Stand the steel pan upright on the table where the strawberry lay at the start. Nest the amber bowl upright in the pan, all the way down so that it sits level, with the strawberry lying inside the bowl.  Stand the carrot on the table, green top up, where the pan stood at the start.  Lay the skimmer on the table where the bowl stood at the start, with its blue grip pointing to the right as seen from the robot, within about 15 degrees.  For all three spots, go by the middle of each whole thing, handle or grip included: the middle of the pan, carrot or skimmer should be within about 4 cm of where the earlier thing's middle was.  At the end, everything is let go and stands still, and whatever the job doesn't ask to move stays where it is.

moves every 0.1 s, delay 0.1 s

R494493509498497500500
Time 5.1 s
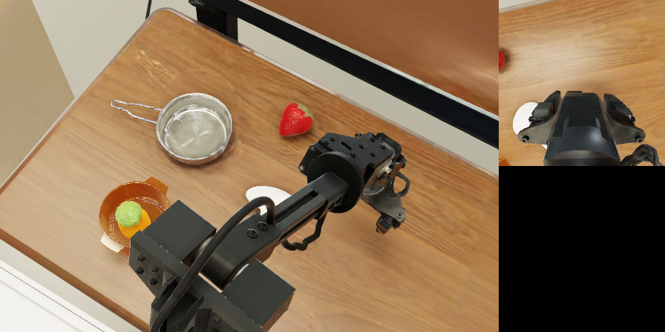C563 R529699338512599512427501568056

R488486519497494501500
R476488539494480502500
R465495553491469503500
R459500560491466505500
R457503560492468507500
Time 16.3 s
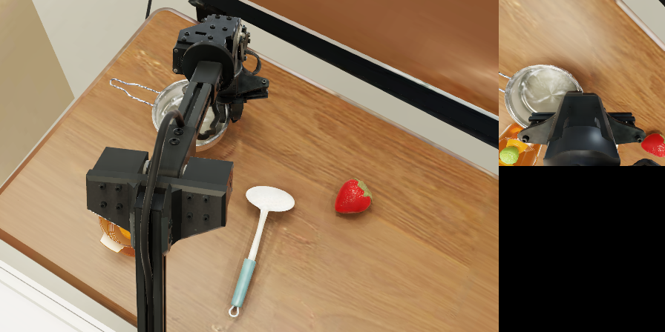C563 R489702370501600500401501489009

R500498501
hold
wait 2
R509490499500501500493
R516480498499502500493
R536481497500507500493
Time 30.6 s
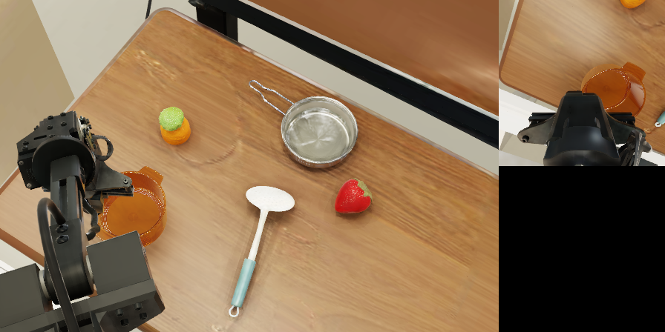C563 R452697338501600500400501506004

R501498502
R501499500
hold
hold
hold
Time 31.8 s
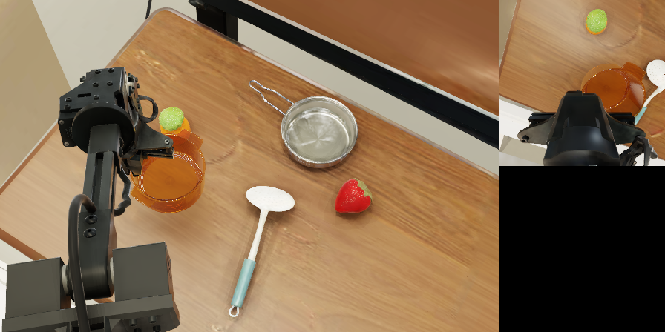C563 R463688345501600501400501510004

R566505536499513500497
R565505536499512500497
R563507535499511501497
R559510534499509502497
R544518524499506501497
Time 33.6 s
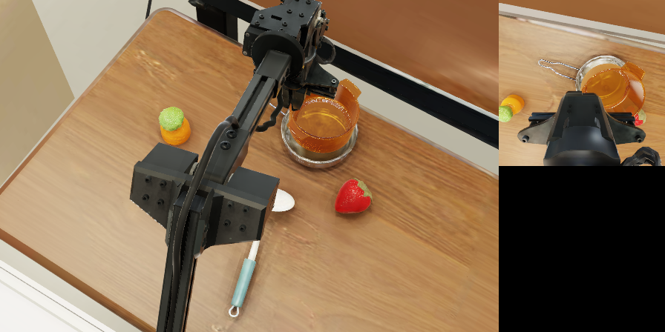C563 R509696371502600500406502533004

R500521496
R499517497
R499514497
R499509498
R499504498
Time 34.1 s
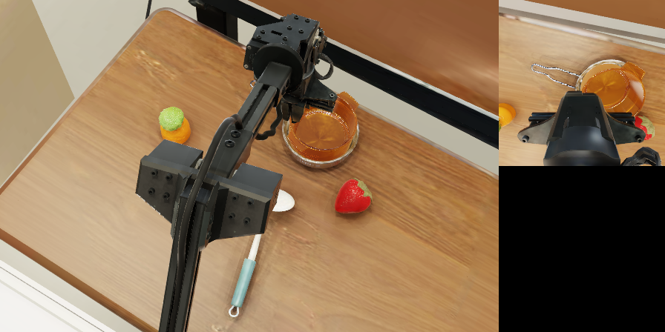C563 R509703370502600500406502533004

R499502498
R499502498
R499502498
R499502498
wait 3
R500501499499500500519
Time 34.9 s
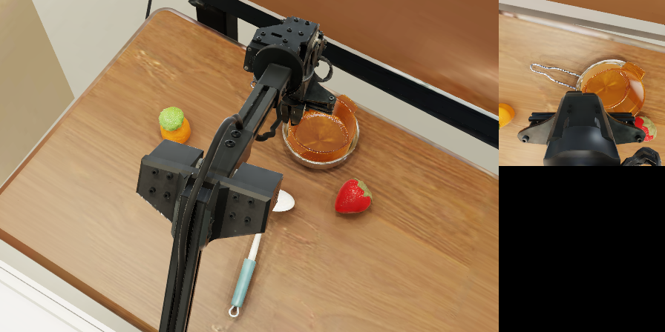C563 R509704370502600499406502533004

R500501500499500500519
R500500500500500500513
hold
hold
hold
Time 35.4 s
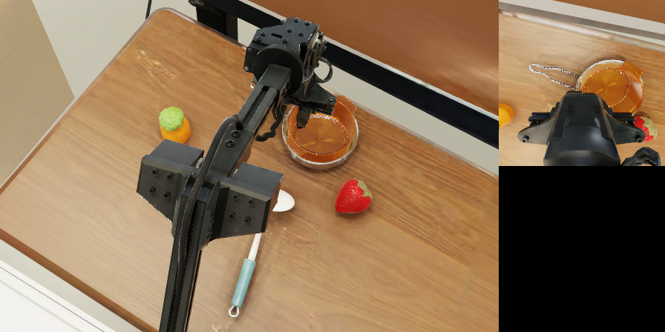C563 R509704370501600499406502533022

hold
R503485496
R507470491499500499500
R520470473500500498522
R533474458502500498522
R540487447502502499524
R544497444502503499515
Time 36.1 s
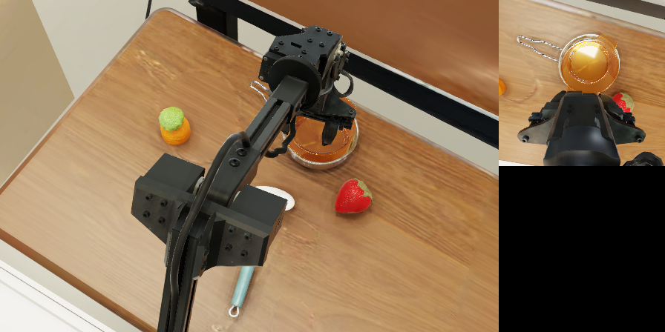C563 R515696358500600498405501530045

R532509457500503500508
R521517472499503500500
R510512486
R503504495
hold
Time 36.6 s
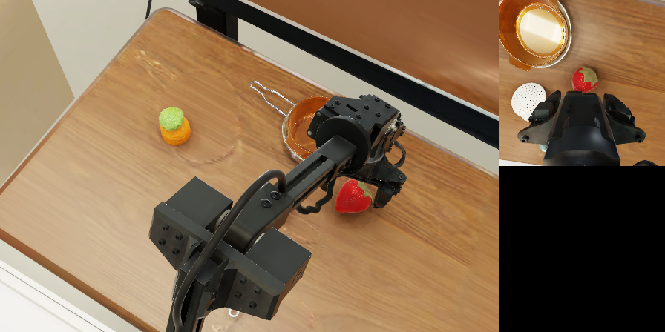C563 R526699343500600499406500533055

hold
hold
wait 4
R501508500
R501518500
R499523500500501501500
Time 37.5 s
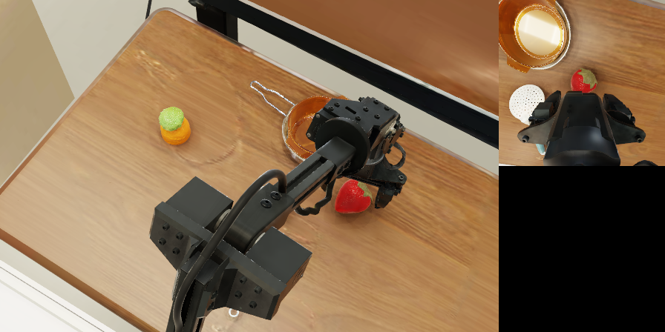C563 R526701343502600500405502533056

R498524499
R498518499
R499514499
R500508500500501501471
R499503500500500501471
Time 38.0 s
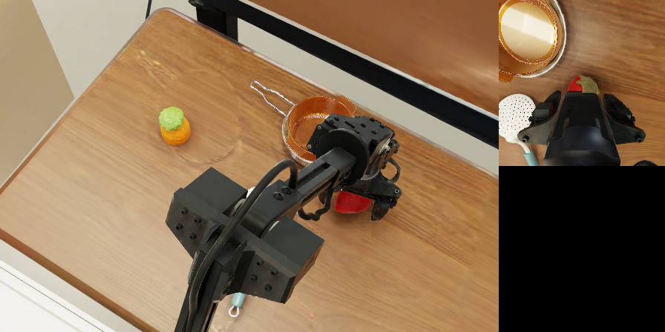C563 R526709343502600500405502533050

R500501500500500501483
R500501499499501501490
R500501499499501500490
R500501499500501500490
R501489501
R503476502500500499490
R502473501
R503472502
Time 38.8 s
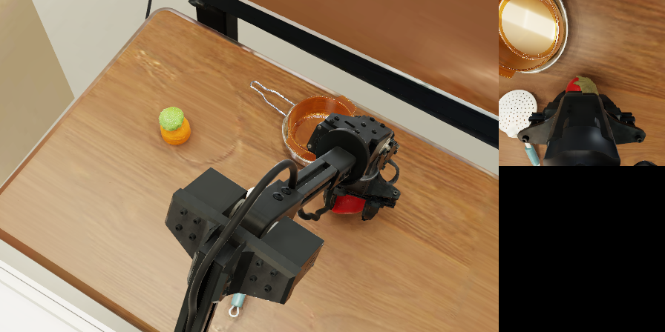C563 R526707342500600498405501532037

R502482502
R502491502
R501495501
R501496501
R501496500
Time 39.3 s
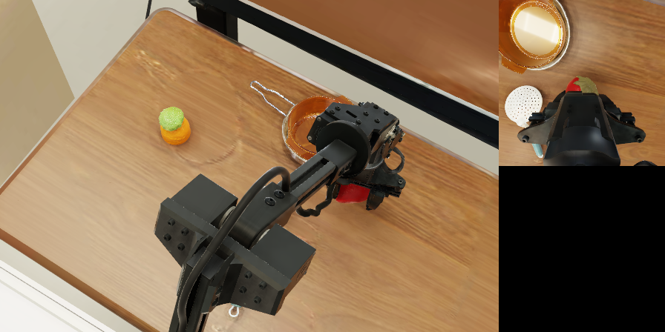C563 R526702343501600499405501532037

R501496501
R500496501
R501498500
hold
hold
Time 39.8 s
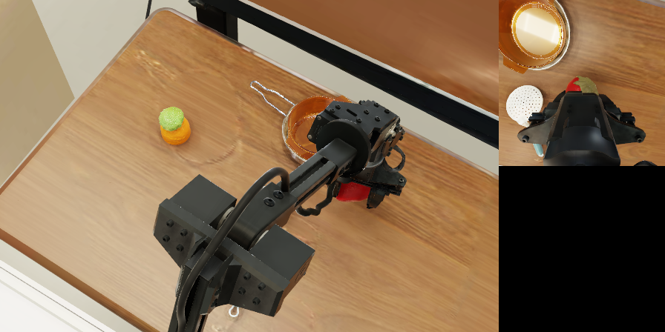C563 R526701343501600500405501532037

hold
R498488503500499500490
R495477505
R491473519
R488474529500499500490
R479487545
R474501556500498501490
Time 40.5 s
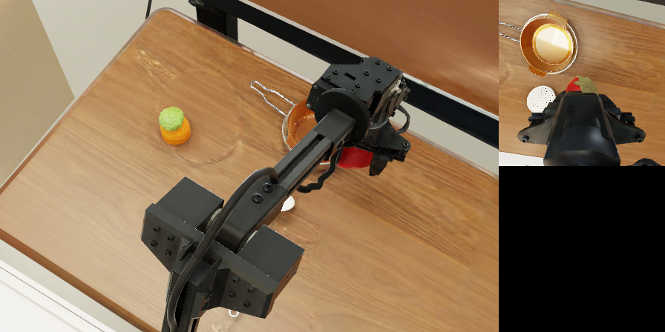C563 R525689350502600501406501534037

R476522547500498501490
R482534534
R489539514
R494541503499499501490
R496532499
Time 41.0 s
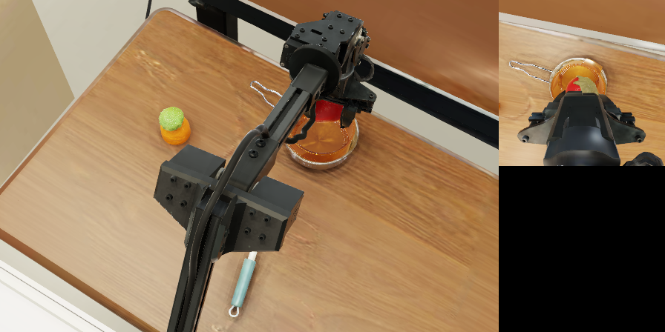C563 R519698367502600501405502532037

R495528499
R496520500
R496516499
R496511500499499500514
R496508500499499500507
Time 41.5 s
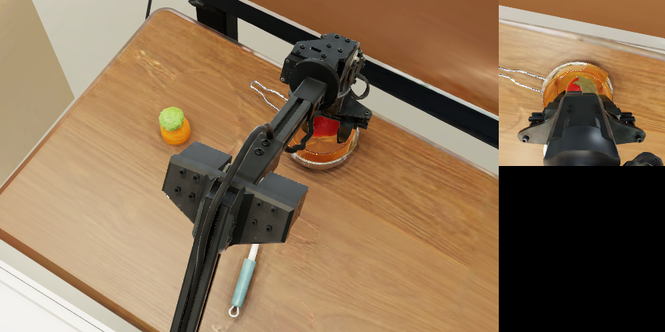C563 R519706367502600500405502532037

R496506500
R496506500
R496505500
R496505500
R497504500
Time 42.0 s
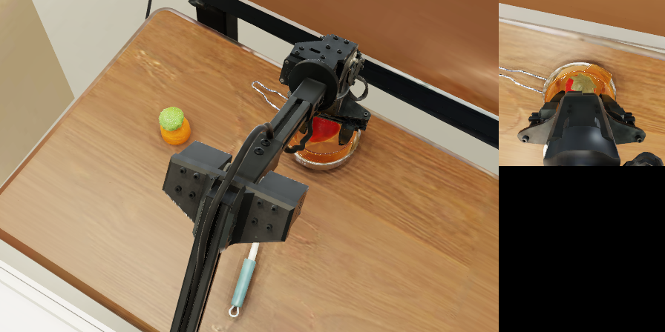C563 R519707367502600499405502532044

R498503500
R499502500
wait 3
R500485502501500500500
R500469503
R500464499501500499500
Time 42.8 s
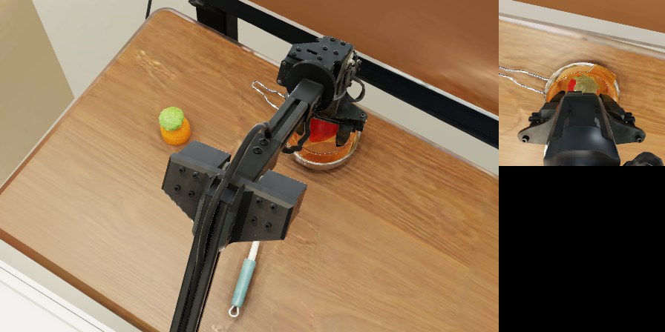C563 R518708367502600499405502531044

R501460497502499498500
R492471479
R483484461
R477490447500500500495
R474492444501500500495
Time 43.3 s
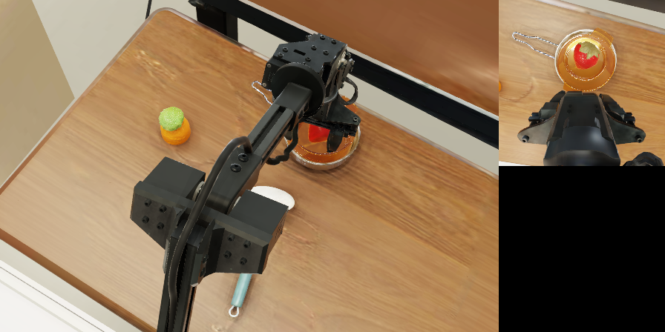C563 R513696356501600498405501532043

R473494443502500499495
R474495443
R476503447
R478510452
R484518468500500500500
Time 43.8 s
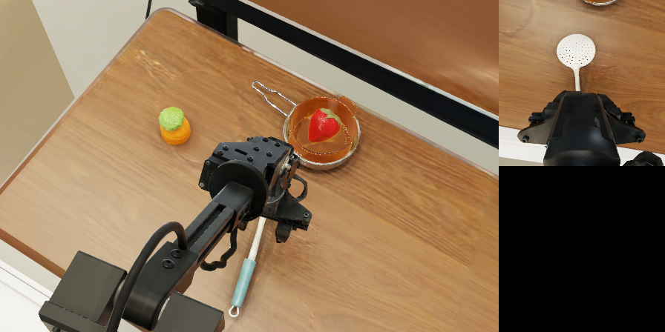C563 R498697328501600499405501532038

R491521484500500501500
R496513494
R499504497
hold
hold
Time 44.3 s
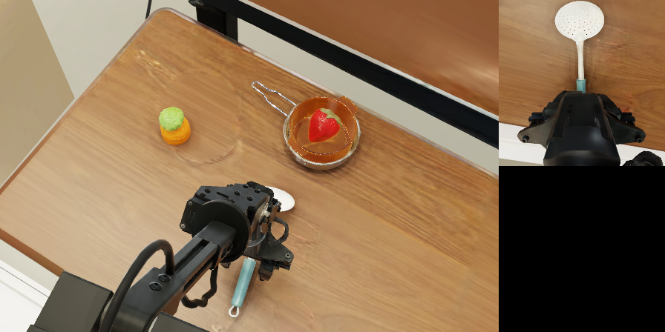C563 R495703322501600500405501531038

R500512500
R500524500
R499524497
R499519497
R499510499499500501463
R499504498499500501463
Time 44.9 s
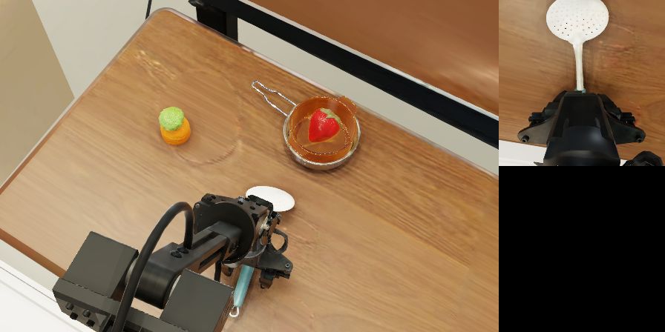C563 R496711322502600500405502532030

R500500499500500500478
R500500500500500500489
R500500500500500500489
R500500500500500500489
R501489502500499499490
R502477503
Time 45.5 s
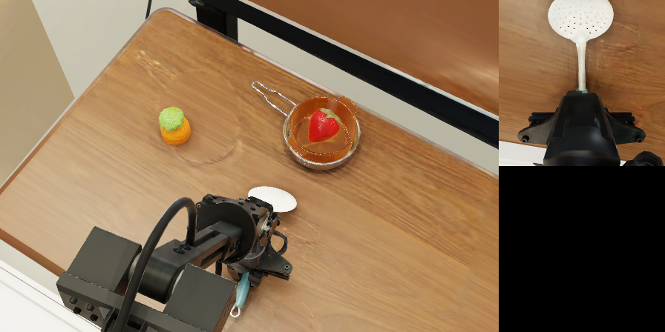C563 R495712322501600500405501532013

R503473503
R505474503502501499490
R505484503
R503492503
R502496502
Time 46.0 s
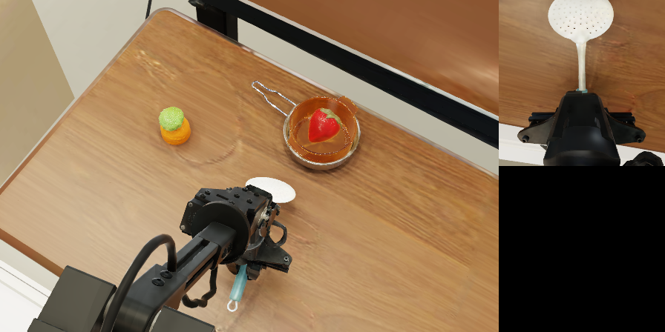C563 R495704321501600499405501531013

R503496502
R503496502
R502496502
R502498501
R501499501
R501499500
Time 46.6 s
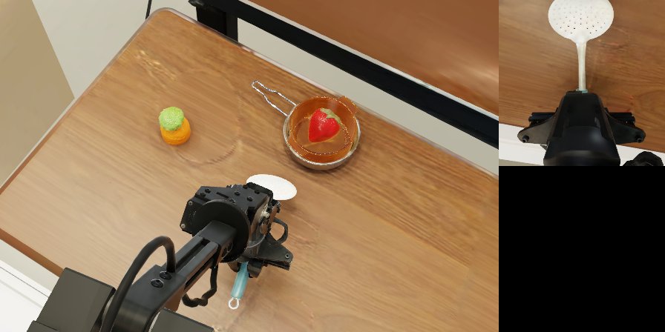C563 R495703322501600500405501531013

hold
hold
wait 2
R486500505500489500490
R472500510500479500490
R464501512500462500490
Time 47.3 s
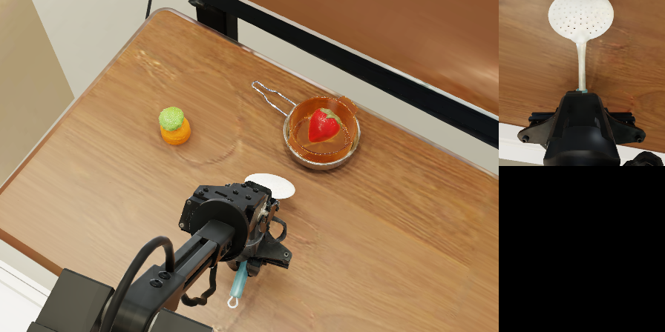C563 R493703323501600500403501526013

R461503511499448501490
R463503510499445501490
R466502510499446501490
R465507511500450500490
R463512512501453500490
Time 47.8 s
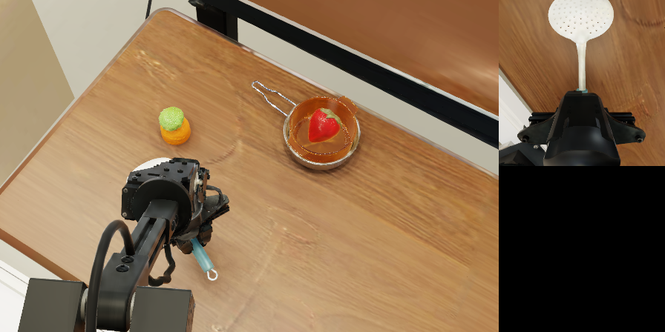C563 R477703329501600501420502440013

R473518505499470500490
R484522500499488500490
R493520499499495500490
R496516497
R497509498499498500519
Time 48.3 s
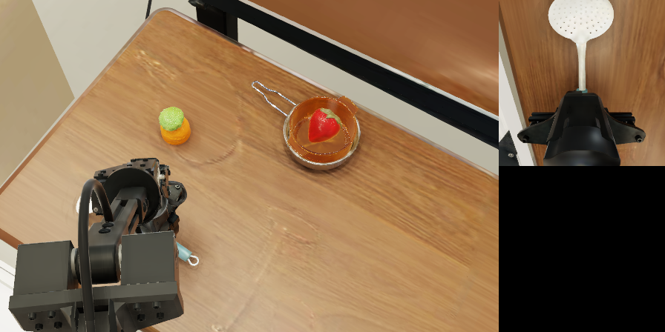C563 R469710332501600500445501416013

R497505499500499501519
R497503499500499501514
R498503499
R498503498
R498503499
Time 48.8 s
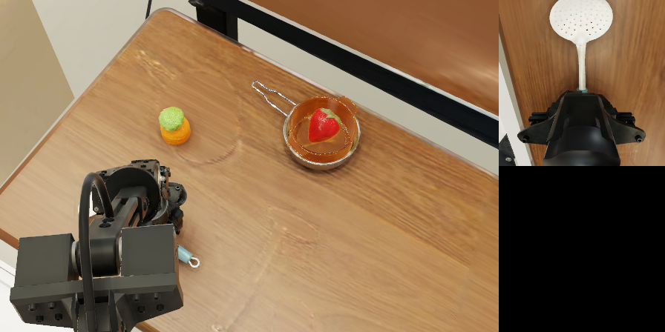C563 R469711332501600501445501416030

R498502499
R499502499
hold
hold
hold
